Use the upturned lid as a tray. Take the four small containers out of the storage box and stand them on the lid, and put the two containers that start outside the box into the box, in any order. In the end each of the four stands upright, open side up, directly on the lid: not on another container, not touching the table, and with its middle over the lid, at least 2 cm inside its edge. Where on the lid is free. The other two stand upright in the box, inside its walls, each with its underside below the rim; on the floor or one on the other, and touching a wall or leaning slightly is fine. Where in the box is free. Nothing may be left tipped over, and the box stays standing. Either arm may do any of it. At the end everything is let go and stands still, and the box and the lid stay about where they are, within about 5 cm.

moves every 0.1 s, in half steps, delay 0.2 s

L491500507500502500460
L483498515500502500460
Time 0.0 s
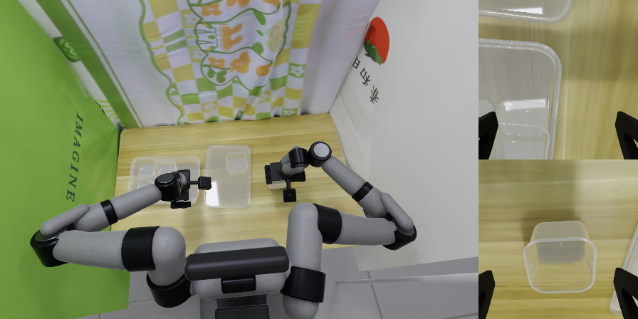C567 R533753337502600503400502495089e595696279 L441755324501600495508495400089e390666271

L475498520502502500460
L477498518502502500481
L477500516e506478500
L477500518e508478505
L478494525502502502500
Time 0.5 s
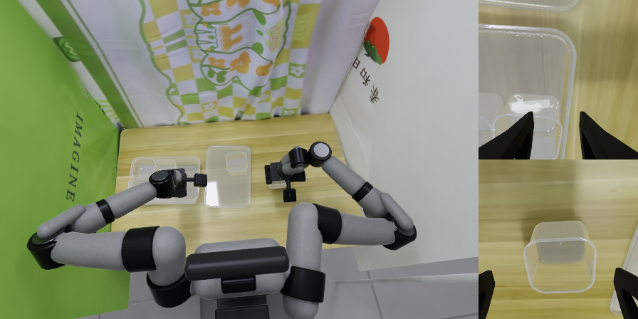C567 R533753337502600503400502495089e595696279 L436755328501600496506496400035e390664270

L495494520
L491498515502504500500
L485498517
L479498521500504500500
L477498518
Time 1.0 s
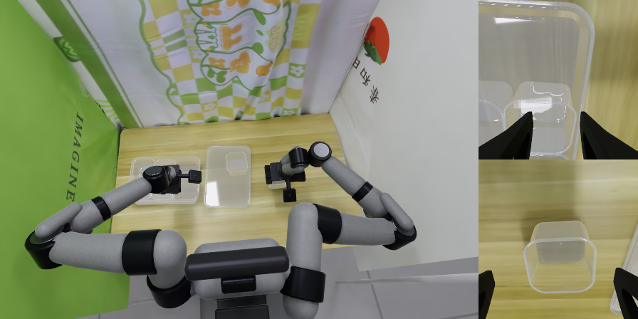C567 R533753337502600503400502495089e595696279 L432755333500600497504497400035e390662270

L483500513
L485500513502502500500
L483500515e504492502
L479498519
L481496519502502502500
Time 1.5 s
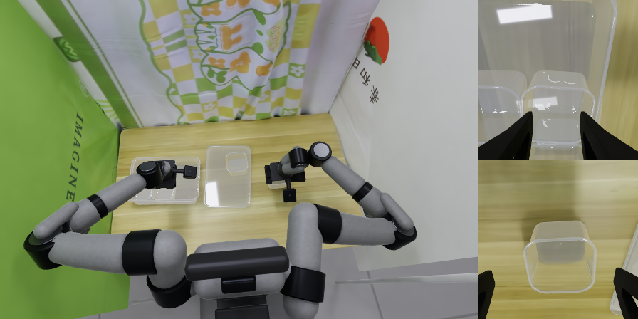C567 R533753337502600503400502495089e595696279 L427755337501600498502498400035e390661270

L493498516
L493498514
L489498513
L491500509500502498500
L493500510
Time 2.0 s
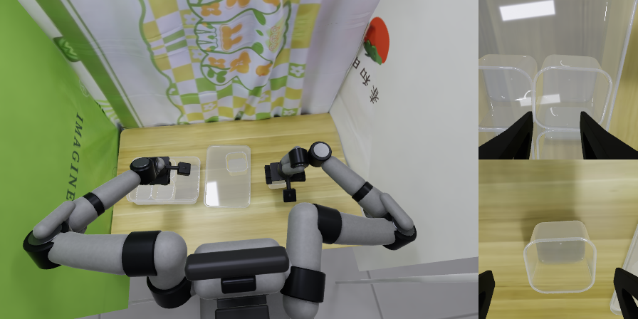C567 R533753337502600503400502495089e595696279 L422754340499600499502499400035e391660270

L493500510
L493502508498502500500
L496502506
L496502506
L498502506
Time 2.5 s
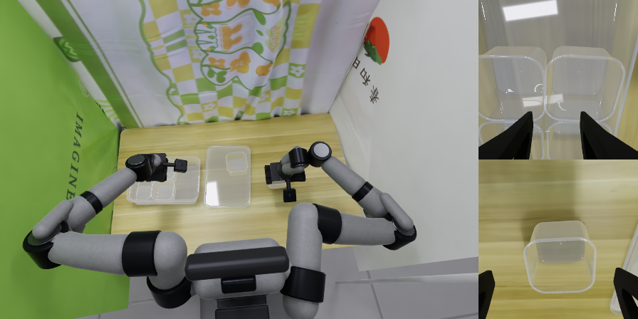C567 R533753337502600503400502495089e595696279 L419753343500600500500500400035e390660270

L498502504500502500500
L498502504
L498502506
L495502508
L498502506
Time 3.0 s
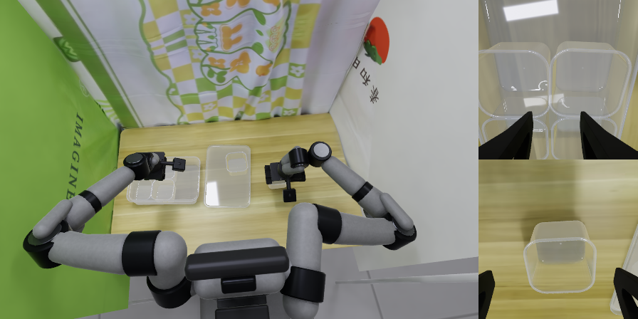C567 R533753337502600503400502495089e595696279 L418753345500600501500501400035e390660270

L500502504500504500500
L498502504
L498502504
hold
hold
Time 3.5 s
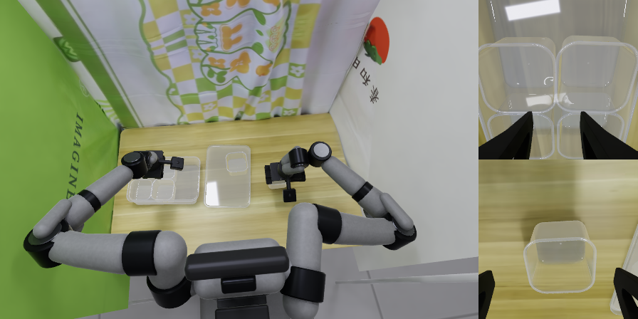C567 R533753337502600503400502495089e595696279 L416753346499600501498501400035e390661271

L504502498
L504502498
L504502500
hold
hold
hold
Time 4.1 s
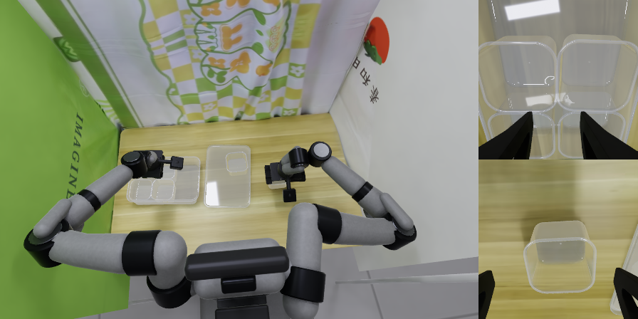C567 R533753337502600503400502495089e596695279 L416753346500600501498501400036e390661271

hold
R510498497500502500500 L500512500
R518496495500504500500 L500524500
R525494492498506500500 L502532498
R519498489e512430495 L502528500
R521498489498504500500e510420497 L502526500500502500500
R528492494502506498500 L500530500
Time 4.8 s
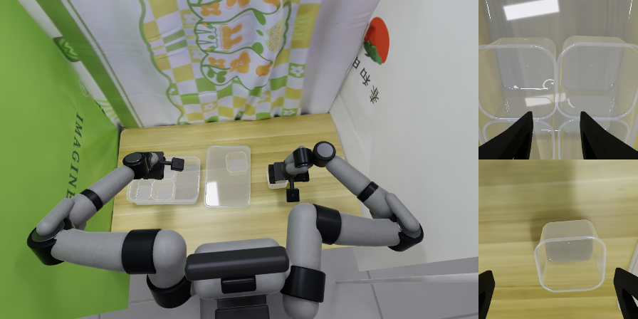C567 R536753335500600501400500498089e597688278 L416758346499600500498500400036e390663273

R532488498502508498500 L502534498
R529498486498506498500 L502536498
R529498488 L504534496
R529494490500504498500 L502532498
R533494492500506498500 L502532498
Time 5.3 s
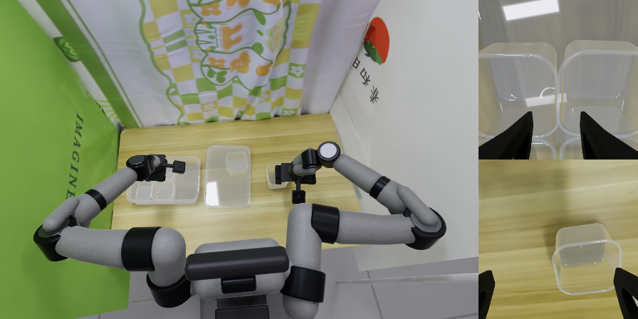C567 R543751333500600501400500504089e597668277 L416765347499600500497500400036e391668275

R531492492500506498500 L502532498
R531490492500506498500 L502532496
R522492495 L504524498
R524492496500506500500e493476487 L502518498
R526494494500508500500 L502514498
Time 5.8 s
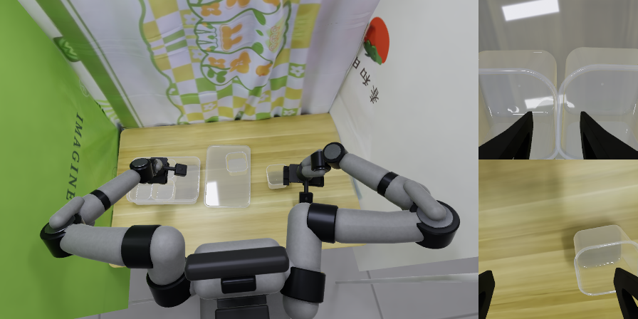C567 R549749332501600501400501508089e595655275 L416771347499600500497500400036e391671277

R530488500502508500500 L500516498
R532484502502506500500 L502516498
R530494496 L502512498
R528494496500506498500 L502508500502502500464
R528494494500506498500 L500504500502502500464
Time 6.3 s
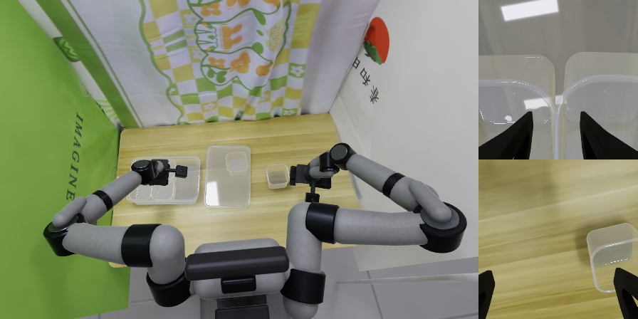C567 R554748330499600500401499514089e593648272 L416774346499600500497500400036e391673277

R536492494500508498500e495486482 L500504498500500500478
R536490494500508500500e497488480 L500506496
R522490503 L500508494
R516488505504502500500 L500508494
R526492496502506500500 L500508494
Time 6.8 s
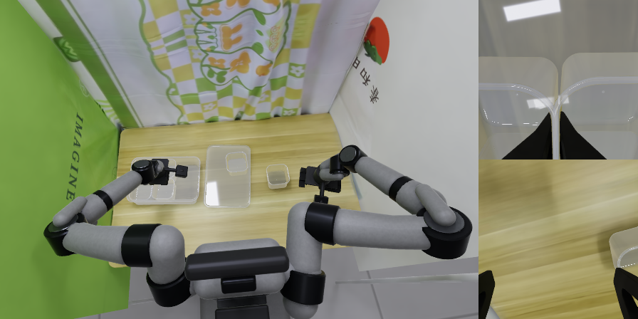C567 R561747328499600499402500519089e591644269 L416774347499600501496501400004e391673278

R524494494 L500508494
R518496501e501502492 L500508494
R506498502e504508494 L500508494
R502498504 L500496494
R500498504 L500484494
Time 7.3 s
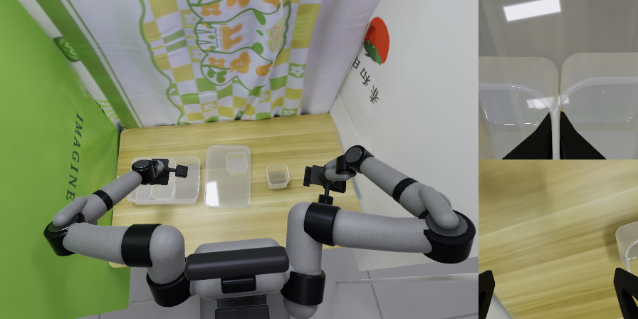C567 R564746327499600499403499523089e590642268 L416774347499600501496501400004e391673277

L500474494
L500470494
L498466500
L498466500
Re506514494 L498466498
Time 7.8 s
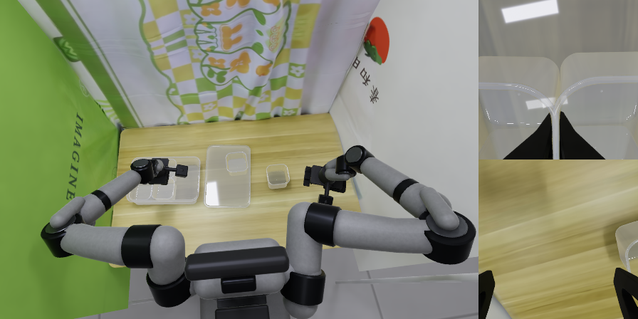C567 R564746327499600499402499522089e591643267 L417770346500600500496500400003e391670276

Re507514492 L496468498
L496470498
L498472498
R498502496 L498474498
R498502496 L498476500
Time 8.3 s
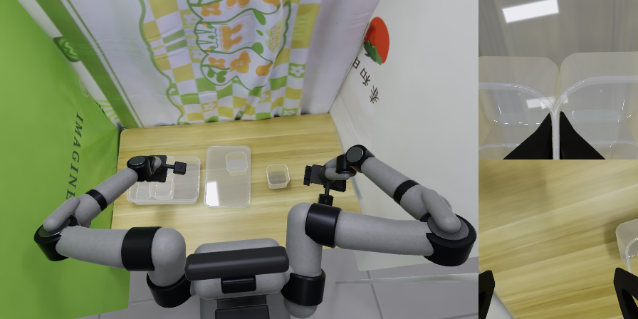C567 R564745328499600500402499522089e592644267 L417763346500600500496500400003e391666274

L498480498
L498480498
L498482498
Re504512494 L496482500
Re504514494 L498486500
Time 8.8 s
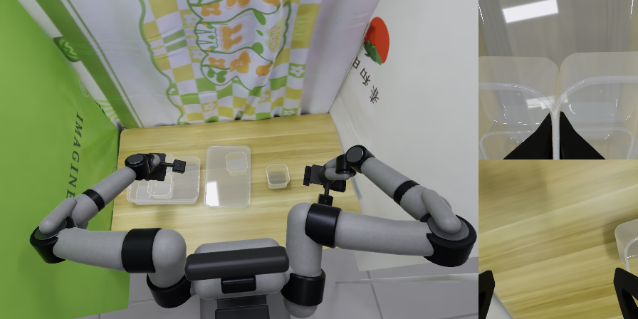C567 R564746327499600500402499522089e592645266 L417759346500600500496500400003e391664273

R498496506 L498486500
R499494508 L500486500
R500502496 L500484502
L500484502
L500484502
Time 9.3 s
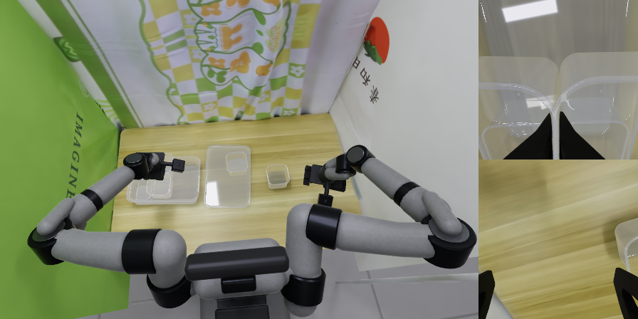C567 R564745328499600500402499522089e592646266 L417757346500600499496499400003e390663272

L498484500
L498484500
L498484500
L500484502
L500484502
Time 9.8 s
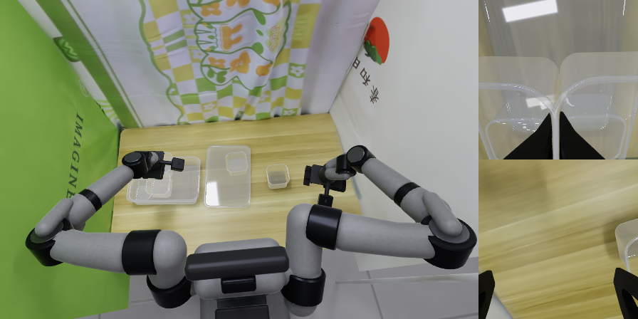C567 R564746328499600500402499522089e592646265 L417754346500600499496499400003e391661271

L500486502
L498490500
Re502510496 L498494500
Re502510496 L498494500
R497494508 L500494500
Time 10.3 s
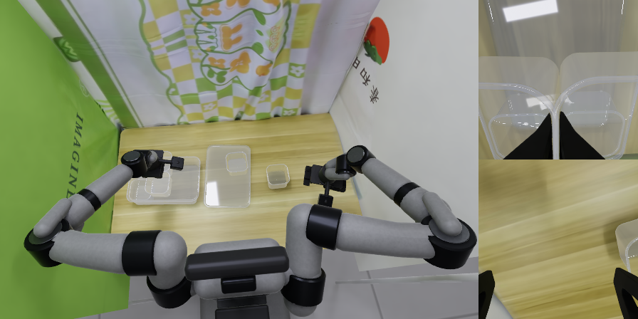C567 R565746327499600499403499523089e592646265 L417753346499600500496500400003e391661271

R497494510 L500494500
R498504494 L500496500
R499506492
hold
hold
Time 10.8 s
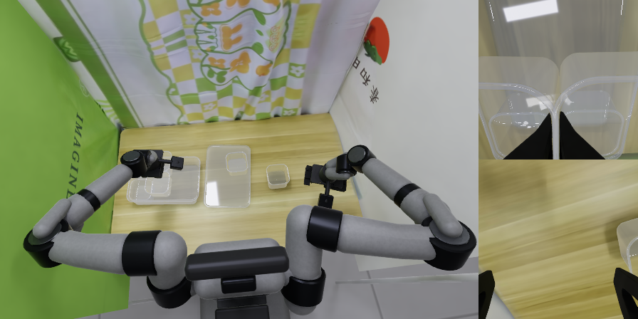C567 R565746327499600500402499522089e593647265 L417752346500600500496500400003e391660271

hold
hold
hold
hold
hold
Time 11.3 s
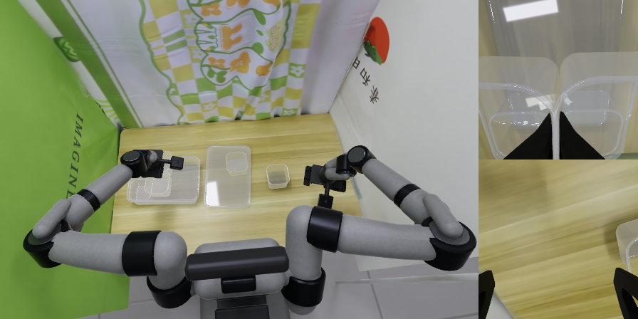C567 R565746328499600500402499522089e593647265 L417752346500600500496500400003e391660271

L512500499500510500497
L524500496500518500497
L528500494500520500497
L529504492498520500497
L531506492498522500497
L535504492500524498497
L535502492500524498497
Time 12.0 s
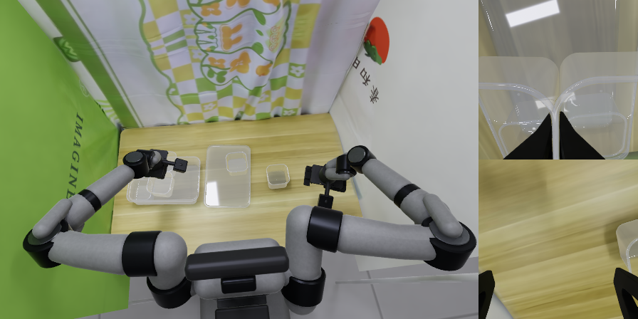C567 R565746328499600500402499522089e593647265 L421752345499600501483500401003e391660271

L531504492498522500497
L533504492498522502497
L537504490498524500497
L535504490500524500497
L531504492500522500497
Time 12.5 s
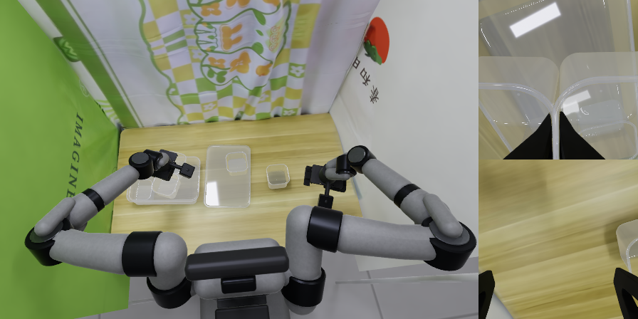C567 R565746328499600500402499522089e593647265 L429752344500600501466500406003e391661272

L533504492498522500497
L535504492498524500497
L533504492498522500497
L533504490498522500497
L533504490500524500497
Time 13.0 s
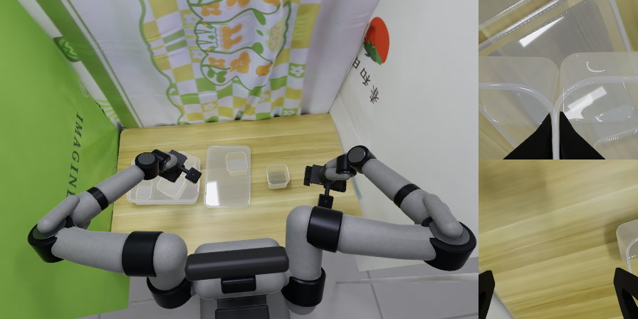C567 R565746328499600500402499522089e593647265 L436752343500600501450501413003e392661274

L537502490500526500497
L533504490498522500497
L533502492498522500497
L533504490498524500497
L535504490500524500497
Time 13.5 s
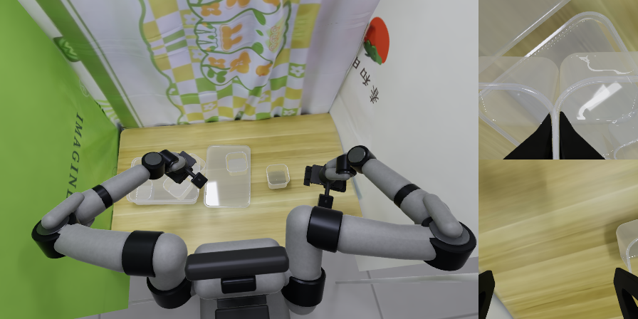C567 R565746328499600500402499522089e593647265 L443752342500600501436501423003e392662276

L531504490500522502497
L531504490498522502497
L533502492498524500497
L533504492498524500497
L529504492500522500497
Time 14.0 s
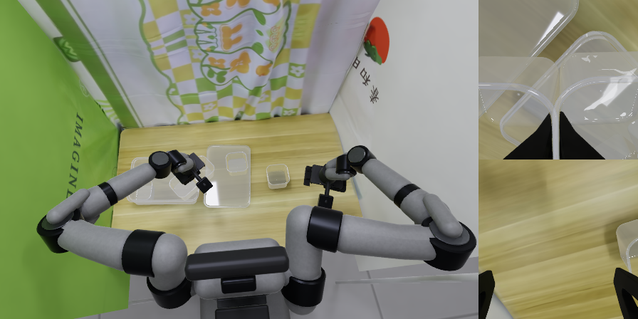C567 R565746328499600500402499522089e593647265 L450752340501600500423501436003e394664279

L526504494500522502497
L528502494500522502497
L533502492500524500497
L528504494500522500497
L528504494498522502497
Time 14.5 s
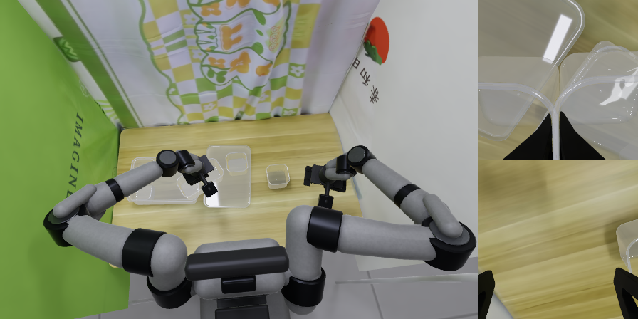C567 R565746328499600500402499522089e593647265 L458751339501600501413501451003e395666283

L528504494498522502497
L530504494500524500497
L526504496500520500497
L526502496500520502497
L526502496500520502497
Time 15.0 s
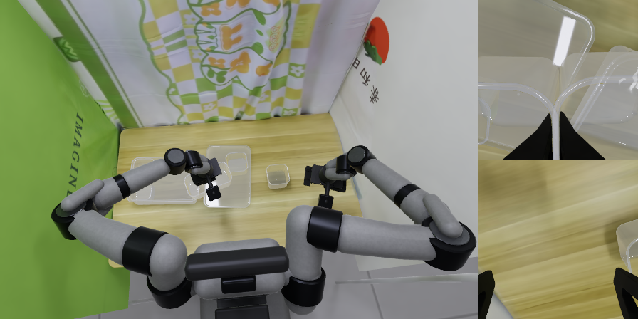C567 R565746328499600500402499522089e593647265 L464752337501600500406501467003e397668287

L528502496500520500497
L524502498502518500497
L518502499502516502497
L516502497500514502497
L516502497500514500497
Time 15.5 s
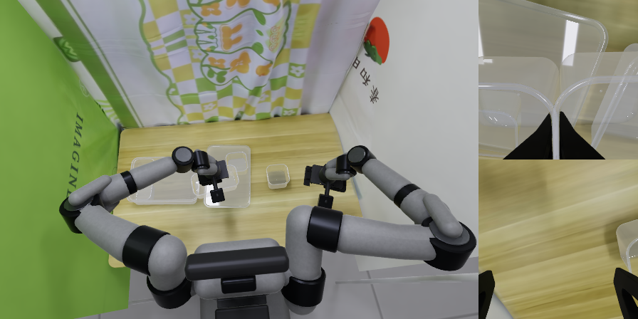C567 R565746328499600500402499522089e593647265 L470752336501600500402501481003e400669290

L516502499500514500497
L514502501500512500497
L514502501500510502497
L510502499500510502497
L510502499500510500497
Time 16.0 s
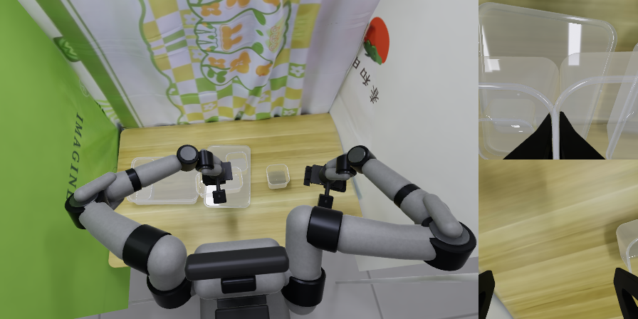C567 R565746328499600500402499522089e593647265 L474752336501600499401501489003e401670293

L510502499502510500497
L510502501502508500497
L508502499500508500497
L508502499500508500497
L510502501500508502497
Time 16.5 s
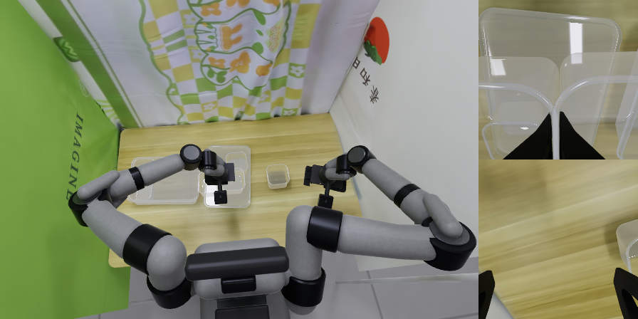C567 R565746328499600500402499522089e593647265 L476752335501600500400501496003e403671294

L512502499500508500497
L512502499500508500497
L510502499500508500497
L512502499500510500497
L508502501500508500497
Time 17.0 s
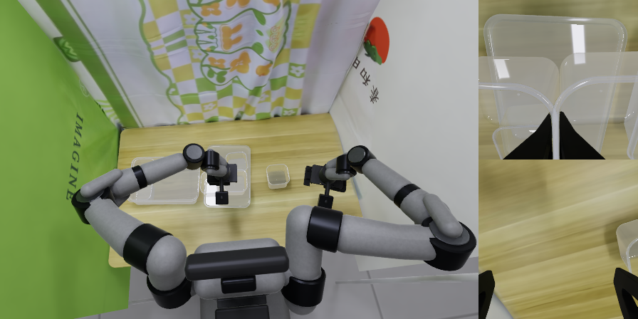C567 R565746328499600500402499522089e593647265 L478752335501600500400501500003e404672296

hold
hold
hold
hold
hold
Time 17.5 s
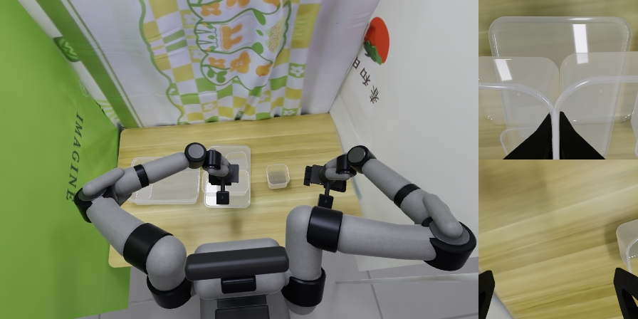C567 R565746328499600500402499522089e593647265 L479752335501600500400501503003e405672297

hold
hold
L498512504
L495522508
L498524506
L502526500500498500497
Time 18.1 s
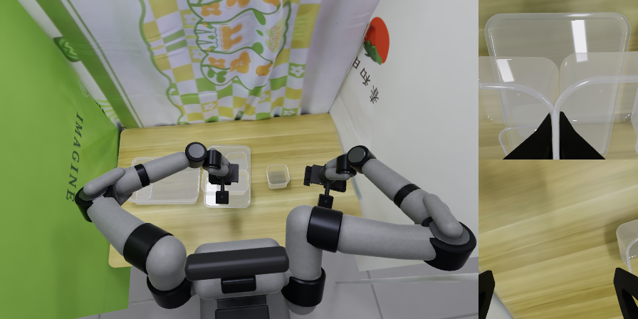C567 R565746328499600500402499522089e593647265 L478753337500600501400500504003e405673297

L504530498
L502534498
L500536496
L502534496
L504534494
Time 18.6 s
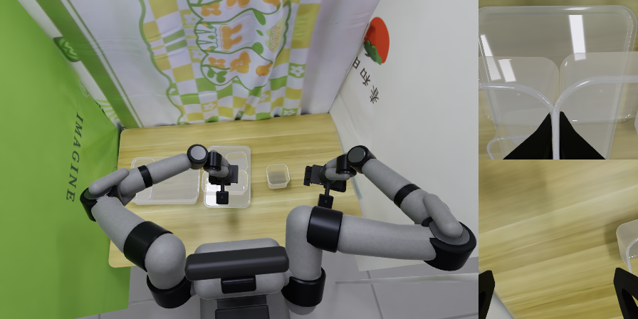C567 R565746328499600500402499522089e593647265 L478761338499600501400499504003e406677298

L504534494
L502534494
L502534496
L502534494
L502532494
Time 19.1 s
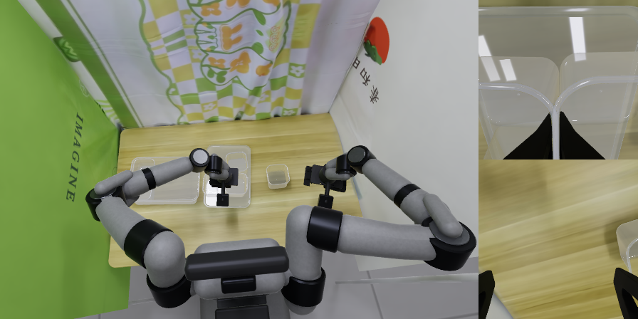C567 R565746328499600500402499522089e593647265 L478767338499600501400499504003e407681299

L502528494
L502526494
L504518494
L504512494
L504508496498500498533
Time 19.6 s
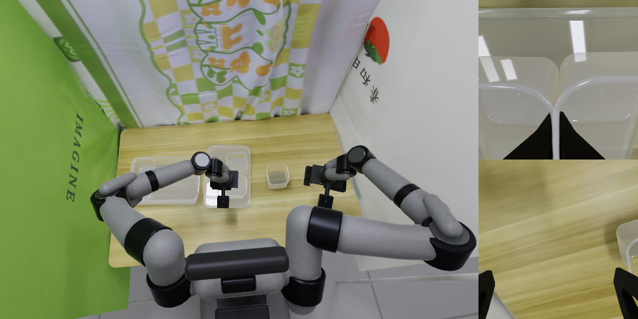C567 R565746328499600500402499522089e593647265 L478773337499600501400499504003e408684299

L502508496498500498533
L500488496498498500526
L500466496500500500506
L500446494
L496434500
